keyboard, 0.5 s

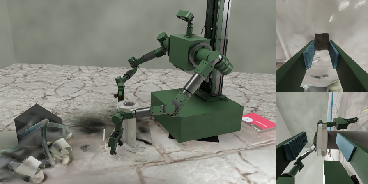R -129 737 1858, 1 0 -100, -1 100 0, 64. L -165 992 1570, -21 98 5, -27 0 -96, 29. Camera 1008, 0 34 94, 100 0 0

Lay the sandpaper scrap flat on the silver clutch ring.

L> r13 x6
